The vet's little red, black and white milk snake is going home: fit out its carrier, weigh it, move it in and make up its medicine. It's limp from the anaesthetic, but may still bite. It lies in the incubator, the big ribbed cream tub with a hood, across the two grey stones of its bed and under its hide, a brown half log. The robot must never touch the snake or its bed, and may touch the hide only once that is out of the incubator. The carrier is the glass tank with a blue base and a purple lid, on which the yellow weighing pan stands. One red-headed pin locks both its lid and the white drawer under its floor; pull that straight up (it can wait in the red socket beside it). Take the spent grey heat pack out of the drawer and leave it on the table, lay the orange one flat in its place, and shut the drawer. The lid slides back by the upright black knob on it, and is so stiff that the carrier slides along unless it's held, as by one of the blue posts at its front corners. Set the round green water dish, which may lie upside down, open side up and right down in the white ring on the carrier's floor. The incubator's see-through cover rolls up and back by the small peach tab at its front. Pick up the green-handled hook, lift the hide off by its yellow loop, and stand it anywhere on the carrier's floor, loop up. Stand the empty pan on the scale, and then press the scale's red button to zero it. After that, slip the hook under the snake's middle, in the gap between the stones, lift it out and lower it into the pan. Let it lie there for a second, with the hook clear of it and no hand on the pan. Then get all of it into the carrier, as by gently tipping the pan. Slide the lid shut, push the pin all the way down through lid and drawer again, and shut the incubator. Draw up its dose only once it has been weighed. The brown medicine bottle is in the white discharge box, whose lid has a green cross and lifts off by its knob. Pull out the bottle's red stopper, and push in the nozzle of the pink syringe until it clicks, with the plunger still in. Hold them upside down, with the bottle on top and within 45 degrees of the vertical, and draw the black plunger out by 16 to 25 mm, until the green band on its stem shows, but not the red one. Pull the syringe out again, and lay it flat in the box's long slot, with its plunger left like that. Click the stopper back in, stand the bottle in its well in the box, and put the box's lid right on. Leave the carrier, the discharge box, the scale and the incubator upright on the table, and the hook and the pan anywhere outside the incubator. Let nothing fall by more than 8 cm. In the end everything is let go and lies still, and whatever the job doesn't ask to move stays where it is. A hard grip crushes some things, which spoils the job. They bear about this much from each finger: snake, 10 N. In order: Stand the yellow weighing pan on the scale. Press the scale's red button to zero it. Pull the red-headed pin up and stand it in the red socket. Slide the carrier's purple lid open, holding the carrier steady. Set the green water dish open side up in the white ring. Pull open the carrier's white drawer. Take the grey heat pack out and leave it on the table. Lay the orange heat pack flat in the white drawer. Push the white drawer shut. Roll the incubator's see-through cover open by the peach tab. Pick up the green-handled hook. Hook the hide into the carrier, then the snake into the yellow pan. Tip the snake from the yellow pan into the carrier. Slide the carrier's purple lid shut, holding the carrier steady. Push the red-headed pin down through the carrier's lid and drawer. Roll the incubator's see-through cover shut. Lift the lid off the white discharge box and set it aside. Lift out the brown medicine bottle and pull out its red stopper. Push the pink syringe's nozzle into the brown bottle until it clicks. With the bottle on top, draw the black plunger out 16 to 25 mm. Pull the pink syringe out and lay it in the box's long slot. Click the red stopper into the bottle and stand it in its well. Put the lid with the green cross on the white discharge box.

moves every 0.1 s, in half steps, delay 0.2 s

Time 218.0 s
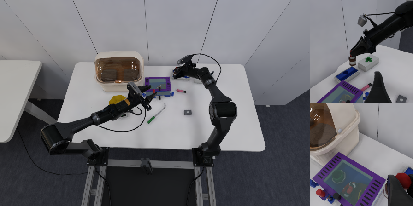C562 R524706420446557562578508561017 L491681366579512560560502420046

R455412376498504506490 L501488496503502495500
R453412375500504507490 L501492498
R452414377499504509490 L501494498
R448414384499504509490 L503492499
R444416389497504508490 L503492499
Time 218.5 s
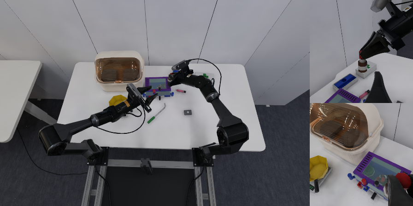C562 R514688394444556561578512561017 L492678364580508559559504419046

R451428407498502506490 L502494501
R459434427498504506490 L500496500
R475450455
R484464473
R496476488
